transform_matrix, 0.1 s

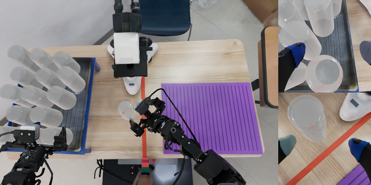R 280 22 139, 47 55 -69, 76 -65 0, 86. L 211 316 263, 82 -2 -57, -7 -100 -6, 81. Camera 141 -13 868, 29 4 -96, 0 -100 -5
right matrix: 0.447 0.762 0.469 0.280 0.524 -0.648 0.553 0.022 0.725 -0.001 -0.688 0.139; gripper: 0.086
left matrix: 0.562 -0.068 0.825 0.211 -0.087 -0.996 -0.023 0.316 0.823 -0.059 -0.565 0.263; gripper: 0.081

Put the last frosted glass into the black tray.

right matrix: 0.450 0.758 0.472 0.283 0.521 -0.652 0.551 -0.029 0.725 -0.002 -0.688 0.151; gripper: 0.087
left matrix: 0.570 -0.199 0.797 0.241 -0.119 -0.980 -0.160 0.266 0.813 -0.003 -0.582 0.251; gripper: 0.082
